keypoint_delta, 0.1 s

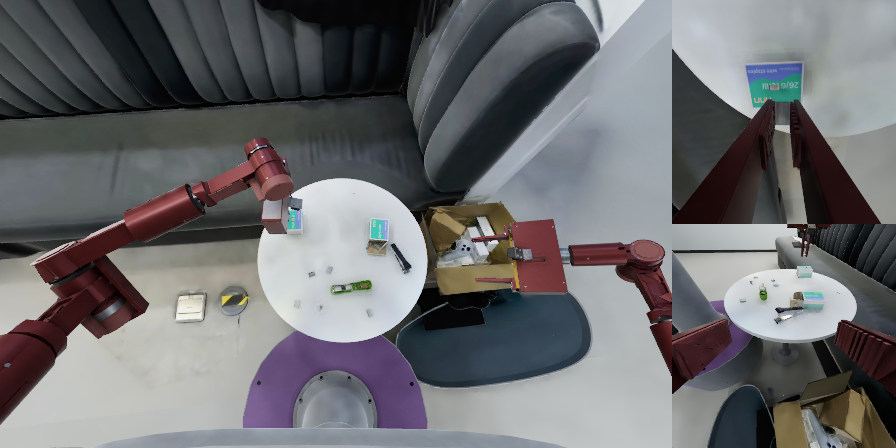R 353 697 178, -88 47 7, 8 -1 100, 92. L -139 737 311, -1 100 0, 0 0 -100, 11. Base. Head 0 69. Camera 824, 0 93 36, 100 0 0

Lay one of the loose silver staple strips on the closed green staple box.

R500500500500500500500500500 L493512510501500503499500494 B500500500 E500500
